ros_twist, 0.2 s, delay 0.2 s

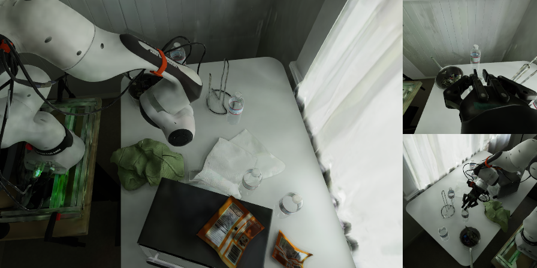R 447 183 216, -4 90 -44, 100 1 -5, 23. Camera 486 -444 1005, 4 45 -89, 100 -7 1

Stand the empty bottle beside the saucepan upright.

twist: {linear: {x: 0.002, y: 0.000, z: -0.023}, angular: {x: 0.00, y: 0.00, z: 0.00}}
gripper: {position: 0.000}
